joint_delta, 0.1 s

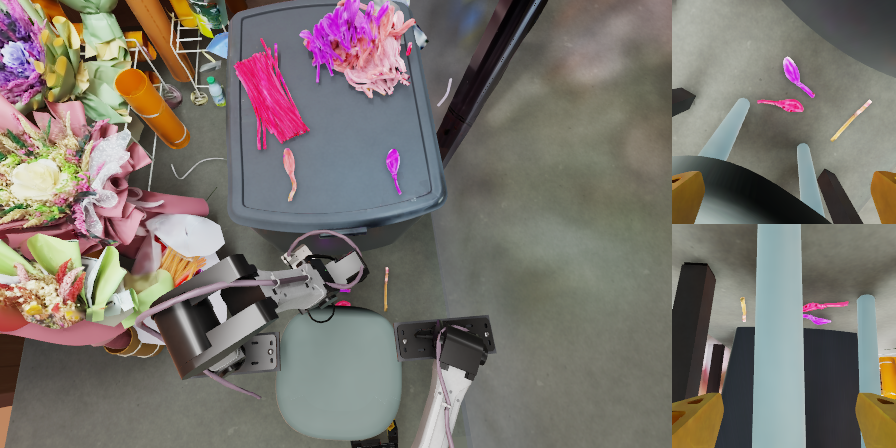R joints 154 186 114 -66 19 -20, -200 -76 -277, 77 0 -64, -4 100 -5, 68. L joints -62 101 36 -23 -12 -95, 145 36 -51, 21 7 -98, 54 -84 6, 83. Camera 2 -2 822, 32 -2 -95, -8 -100 -1

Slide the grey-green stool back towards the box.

R486495468523493501502 L500500500500500500501
